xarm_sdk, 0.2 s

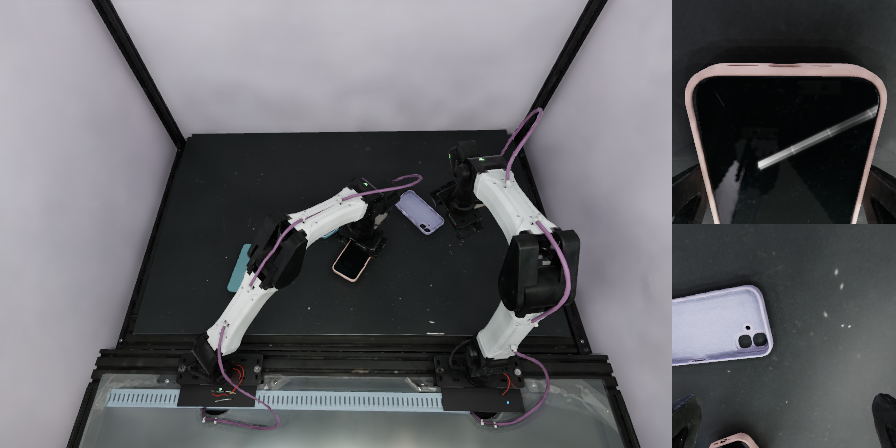R 351 -265 122, 15 2 -99, -88 -45 -15, 93. L 320 -36 24, -1 2 -100, -51 -86 -1, 75. Camera -156 -1 940, 52 3 -86, 1 -100 -3
right.set_servo_cartesian([350.9, -265.4, 122.4, -171.6, -3.0, -63.1])
right.set_gripper_position(848)
left.set_servo_cartesian([319.9, -36.0, 23.6, -179.2, 1.3, -30.9])
left.set_gripper_position(686)

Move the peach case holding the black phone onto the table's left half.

right.set_servo_cartesian([357.9, -259.4, 120.4, -172.3, -3.2, -54.2])
right.set_gripper_position(847)
left.set_servo_cartesian([337.5, -22.0, 61.5, -179.5, -0.2, -33.3])
left.set_gripper_position(313)
